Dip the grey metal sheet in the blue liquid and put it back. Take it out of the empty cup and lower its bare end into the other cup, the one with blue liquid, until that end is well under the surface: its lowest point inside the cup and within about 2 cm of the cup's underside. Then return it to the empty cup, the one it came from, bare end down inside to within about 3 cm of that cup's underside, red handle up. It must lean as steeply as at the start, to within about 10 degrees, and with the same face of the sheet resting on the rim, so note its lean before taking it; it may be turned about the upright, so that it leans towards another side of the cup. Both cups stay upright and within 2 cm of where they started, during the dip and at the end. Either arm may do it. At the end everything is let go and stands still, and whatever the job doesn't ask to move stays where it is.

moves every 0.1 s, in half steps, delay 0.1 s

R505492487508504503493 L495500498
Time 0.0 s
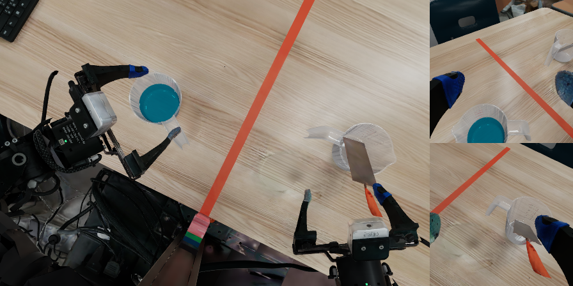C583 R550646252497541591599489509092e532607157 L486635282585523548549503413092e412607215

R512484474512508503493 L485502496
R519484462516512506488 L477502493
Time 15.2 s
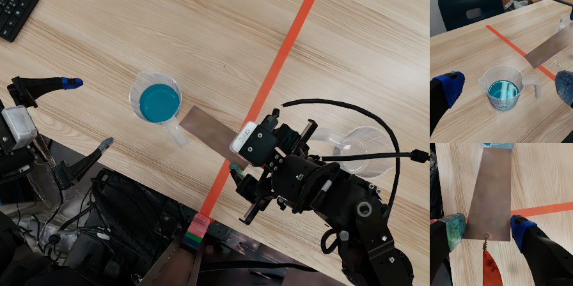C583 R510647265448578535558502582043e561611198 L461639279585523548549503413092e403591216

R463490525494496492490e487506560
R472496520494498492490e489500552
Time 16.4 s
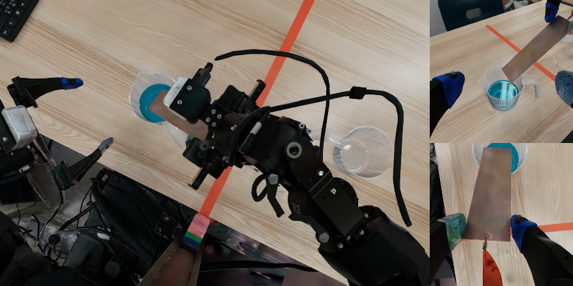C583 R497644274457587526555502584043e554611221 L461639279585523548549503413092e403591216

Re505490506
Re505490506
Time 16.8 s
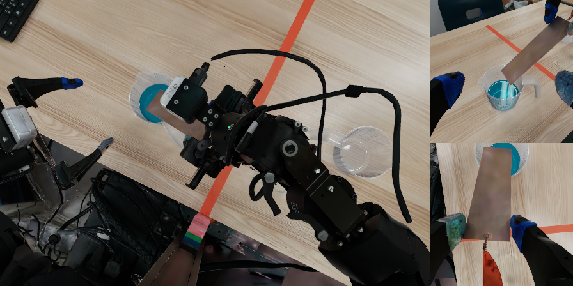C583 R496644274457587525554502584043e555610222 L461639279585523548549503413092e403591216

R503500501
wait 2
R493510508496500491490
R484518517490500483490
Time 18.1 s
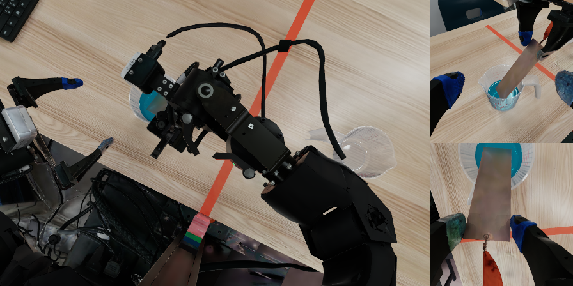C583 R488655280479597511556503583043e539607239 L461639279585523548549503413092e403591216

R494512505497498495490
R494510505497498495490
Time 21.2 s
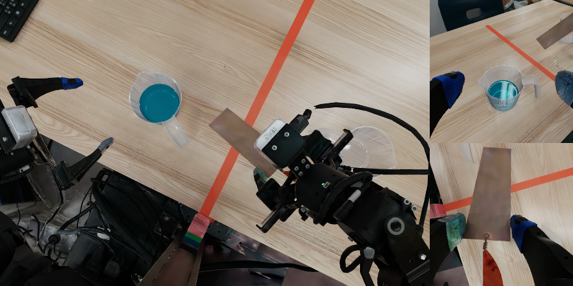C583 R524640260462585537570501571043e571596194 L461639279585523548549503413092e403591216

R541494478496514497490
R541494480496516497490
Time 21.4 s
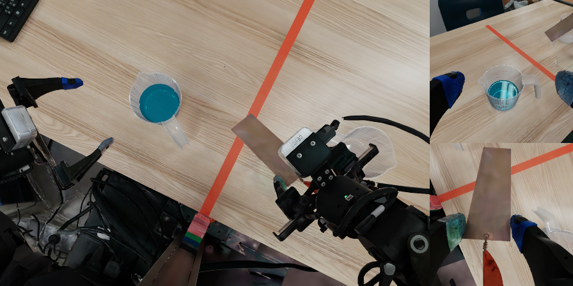C583 R530640258467586538576500566043e572592189 L461639279585523548549503413092e403591216

R554490474495522498490
R570492471493526495490
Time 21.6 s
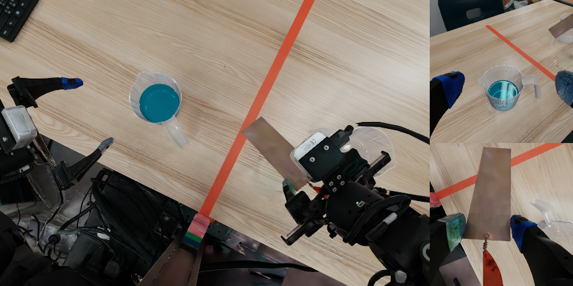C583 R536639255471587539581501559043e572587185 L461639279585523548549503413092e403591216

R567492472494526496490
R567494474491526495490
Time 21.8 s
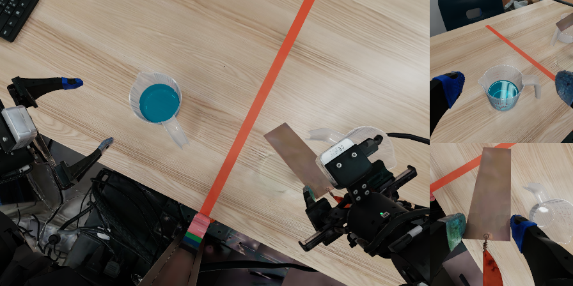C583 R541638253474588540584501554043e572583182 L461639279585523548549503413092e403591216

R565494478493524495490
R568496480491526495490
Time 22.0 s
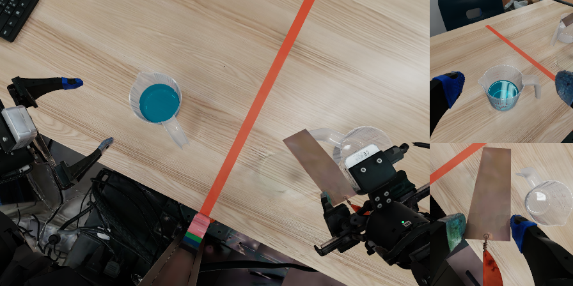C583 R548637250478590539589501547043e572579179 L461639279585523548549503413092e403591216

R573496480488528494490
R564498485490524494490
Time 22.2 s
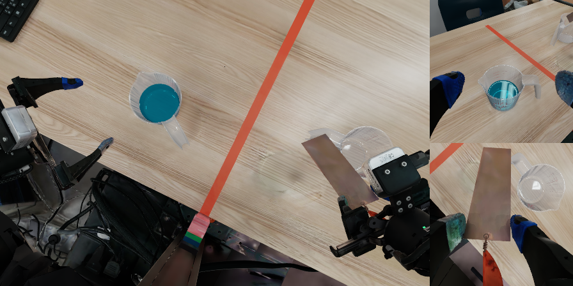C583 R556638248484592536593502536043e571576177 L461639279585523548549503413092e403591216

R565504493488524494490
R572512497482528495490
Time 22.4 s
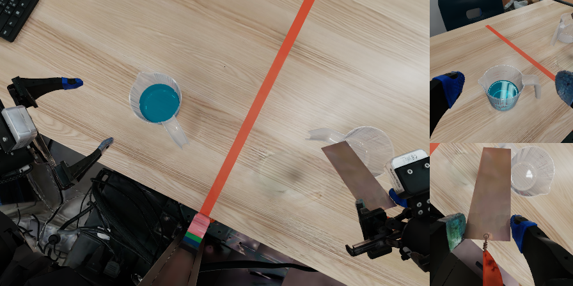C583 R562638246489594533596501529043e571576177 L461639279585523548549503413092e403591216

R553510503488522497490
R527530514492512497490
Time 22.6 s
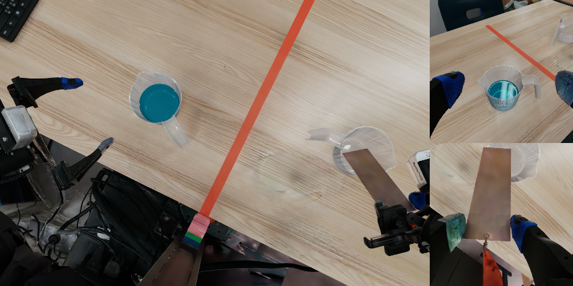C583 R567639246492595529598501522043e572578178 L461639279585523548549503413092e403591216

R517554521490508498490
R514564520487508500490e497572539
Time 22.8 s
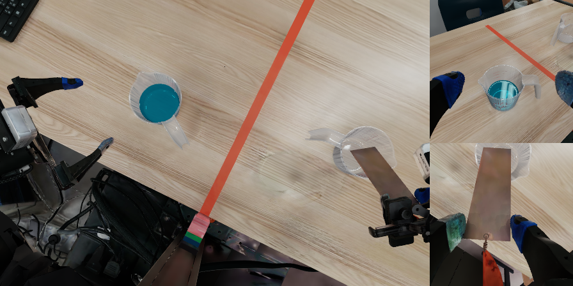C583 R570643248494596527598500519043e572582181 L461639279585523548549503413092e403591216

R511540510491506500490e494552525
R502534508
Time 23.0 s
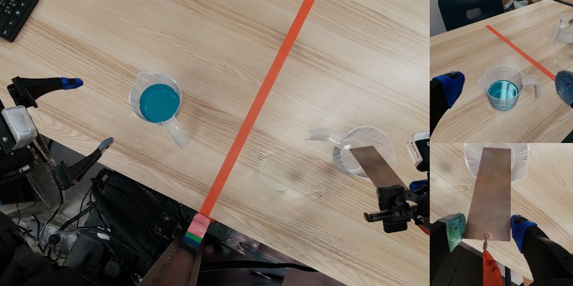C583 R571649251495597523599501517043e572589185 L461639279585523548549503413092e403591216

R502536508496502500490
R497538508
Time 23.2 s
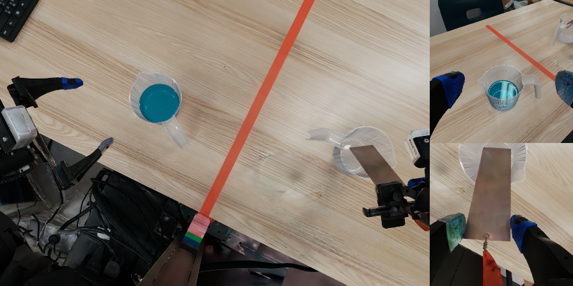C583 R572651251496597523599500516043e571591186 L461639279585523548549503413092e403591216

R498530505
R501524502
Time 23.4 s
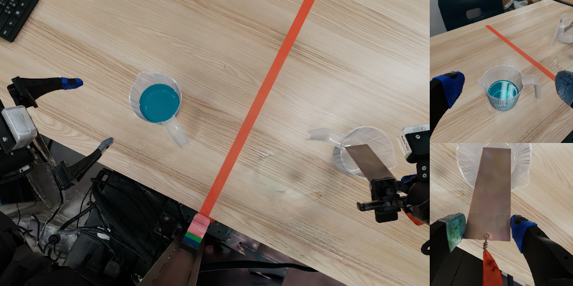C583 R571655252496598521599501516043e571593188 L461639279585523548549503413092e403591216

R497520504
R497514499
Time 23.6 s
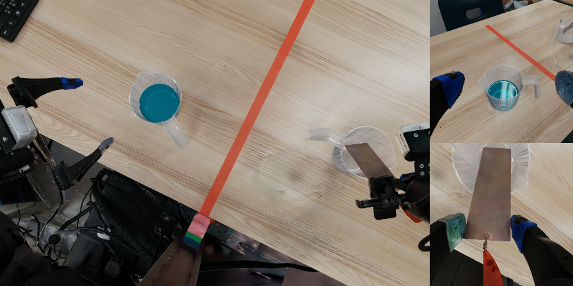C583 R572657253496598521599501515043e571594189 L461639279585523548549503413092e403591216

R497514499496500502490
R499518498
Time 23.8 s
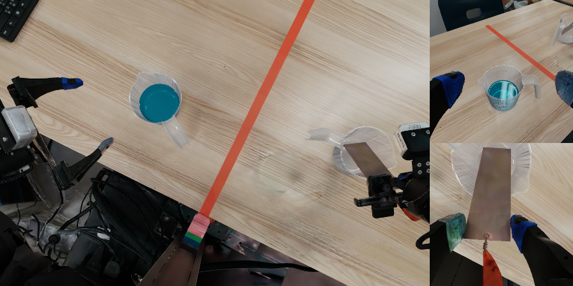C583 R571658253496598521599501515043e570595190 L461639279585523548549503413092e403591216

R498518501
R500516500
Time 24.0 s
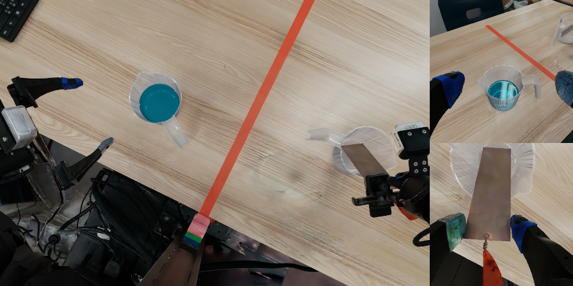C583 R571660253495598520599501516043e570596190 L461639279585523548549503413092e403591216

R498510501
R499504498
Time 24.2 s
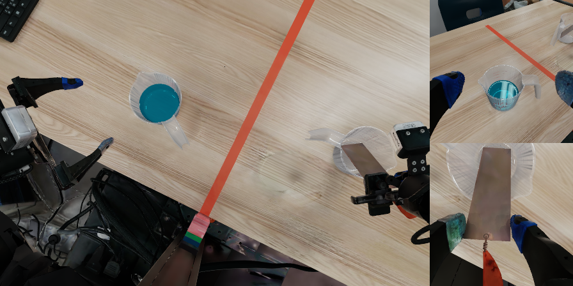C583 R571661254496598520599501515043e570597191 L461639279585523548549503413092e403591216

hold
hold
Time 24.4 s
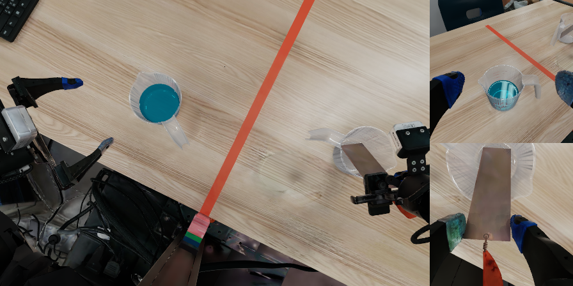C583 R571661254496598520599501515043e570597191 L461639279585523548549503413092e403591216

R497504499
R498508501
R498508501499500498515
R499504498499500498515
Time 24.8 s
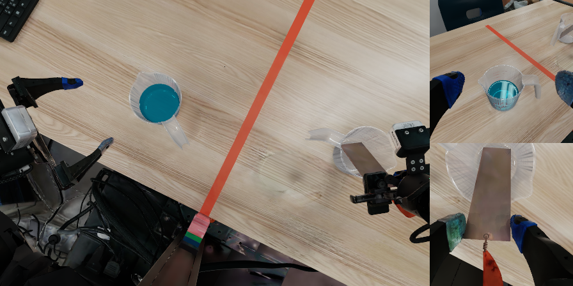C583 R571662254496598520599501516044e570597191 L461639279585523548549503413092e403591216

R499502498500500500512
hold
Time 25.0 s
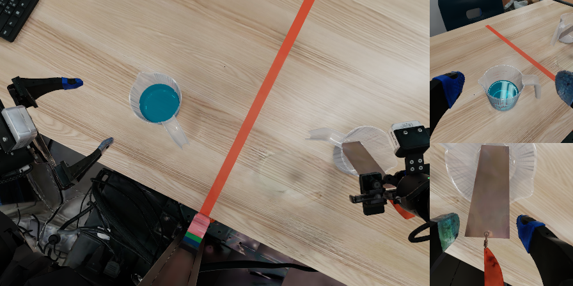C583 R571662254496598520599501516056e570597191 L461639279585523548549503413092e403591216

hold
hold
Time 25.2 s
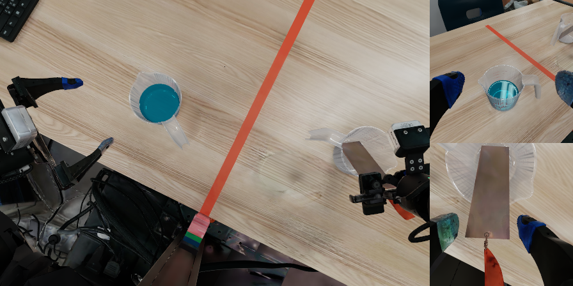C583 R571662254496598520599501516057e570597191 L461639279585523548549503413092e403591216

hold
R499478494498500501509
R501456488498500501509
R505426491502500499506
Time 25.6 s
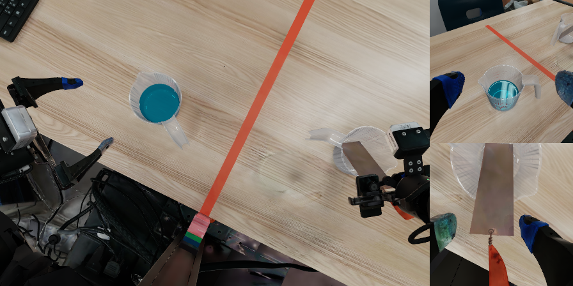C583 R570659252495598518599503516065e570595190 L461639279585523548549503413092e403591216

R508406498
R505408502
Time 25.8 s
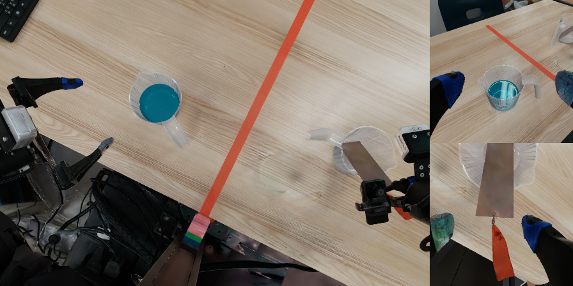C583 R571653251494598518599503516066e571593188 L461639279585523548549503413092e403591216

R504418503
R504452503
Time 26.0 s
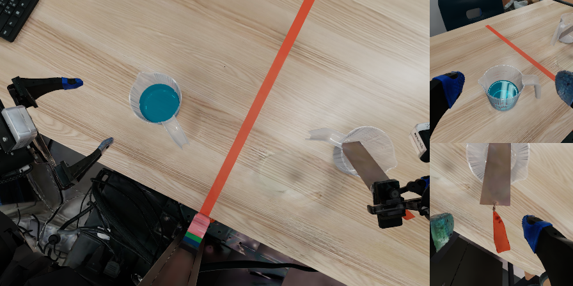C583 R571644251495598518599502516066e572590187 L461639279585523548549503413092e403591216

R504480505
R502496499
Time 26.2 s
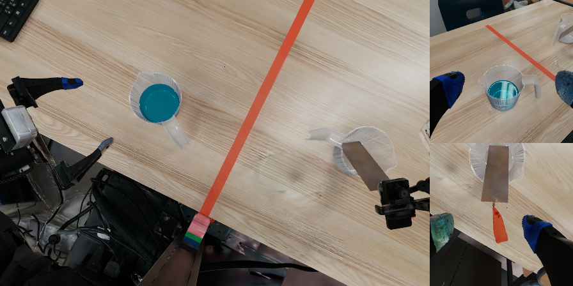C583 R571640252495598520599502516066e572589187 L461639279585523548549503413092e403591216

R500496500
R500496500
